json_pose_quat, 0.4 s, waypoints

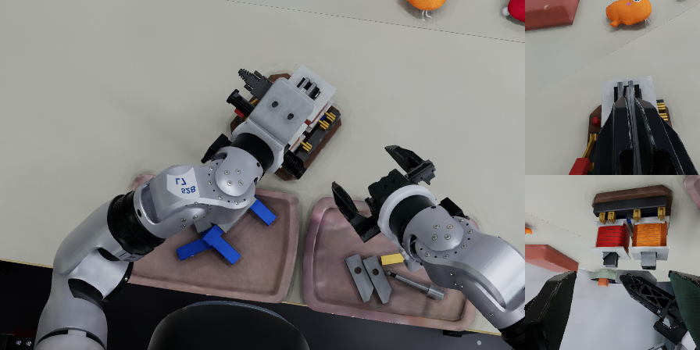R 301 -103 140, 59 41 -69, -66 75 -12, 68. L 379 -16 123, 80 -37 -47, -48 -86 -15, 5. Camera 84 -18 916, 24 3 -97, 14 -99 0
{"right": {"position": [0.301, -0.103, 0.140], "rotation": [0.382, -0.346, 0.853, 0.087], "gripper": 0.068}, "left": {"position": [0.379, -0.016, 0.123], "rotation": [0.066, 0.820, -0.254, 0.508], "gripper": 0.005}}

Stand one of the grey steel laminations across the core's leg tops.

{"right": {"rotation": [0.382, -0.345, 0.853, 0.087]}, "left": {"position": [0.378, -0.017, 0.118], "rotation": [0.069, 0.819, -0.255, 0.510], "gripper": 0.000}}
